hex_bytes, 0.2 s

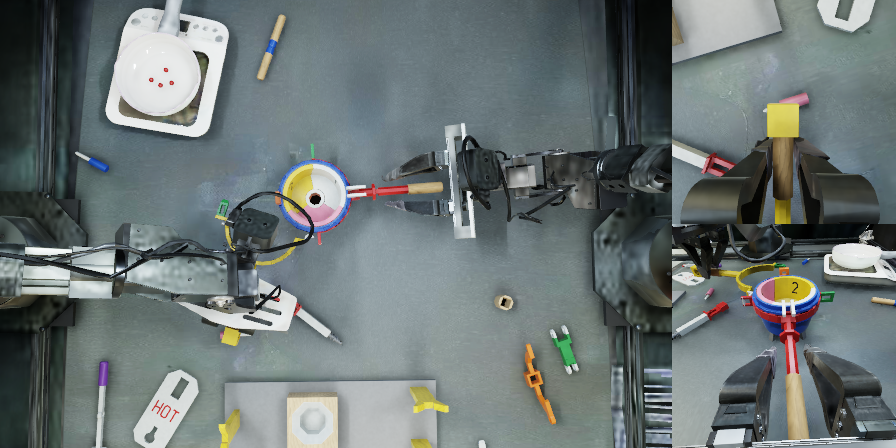R 79 787 97, -97 25 -7, -8 0 100, 27. L -133 786 -78, -7 96 -26, -96 0 27, 12. Camera 849, 0 100 7, 100 0 0

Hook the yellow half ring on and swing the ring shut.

800800800800800800FFF800800800800800800FFF
